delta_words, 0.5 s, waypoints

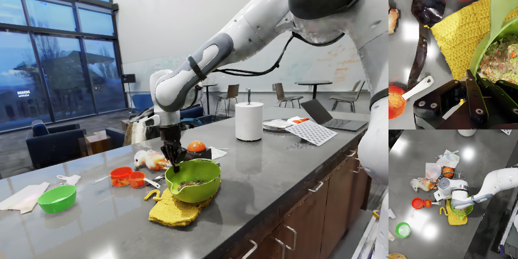R -88 325 671, 7 100 -7, 69 -10 -72, 5. Camera 412, -2 26 97, 100 7 0

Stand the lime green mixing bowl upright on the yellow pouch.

R left 6 up 2 away 2 tipleft 1 close 5
